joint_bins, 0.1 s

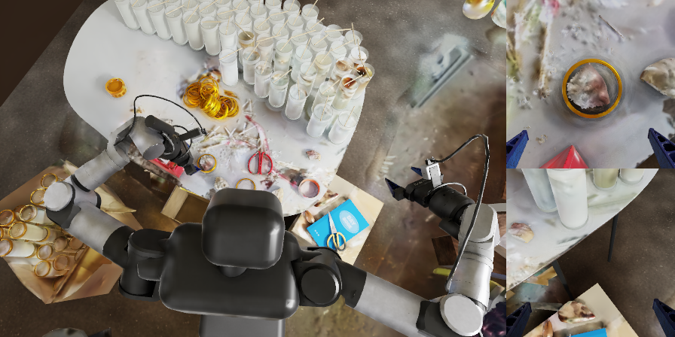R joints 60 -84 -56 -87 33 -58 20, 331 -527 191, 71 37 -60, 45 -89 -2, 103. L joints -48 76 -29 -116 90 78 100, 374 197 102, 18 -35 -92, -86 -51 3, 103. Camera -7 -45 1110, 33 2 -94, 7 -100 1

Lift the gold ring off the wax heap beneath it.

128 128 128 128 128 128 128 255 126 127 126 127 126 128 126 255
